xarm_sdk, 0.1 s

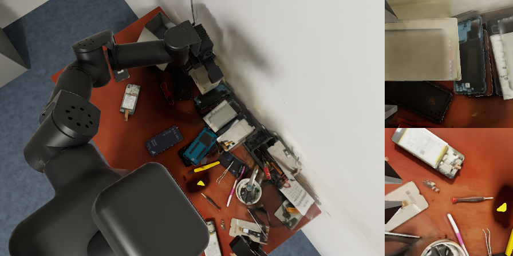R 168 -308 128, -4 28 -96, 99 16 0, 23. L 449 337 132, 0 0 -100, -99 13 0, 100. Camera 187 28 1048, 10 13 -99, 81 -59 0
right.set_servo_cartesian([167.9, -308.2, 128.4, 179.7, -16.2, 99.3])
right.set_gripper_position(186)
left.set_servo_cartesian([448.8, 336.9, 131.9, 179.8, -0.1, -97.6])
left.set_gripper_position(795)

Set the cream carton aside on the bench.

right.set_servo_cartesian([168.0, -308.2, 128.4, 179.7, -16.2, 99.2])
right.set_gripper_position(193)
left.set_servo_cartesian([456.0, 334.4, 130.8, 179.8, 0.1, -97.6])
left.set_gripper_position(799)
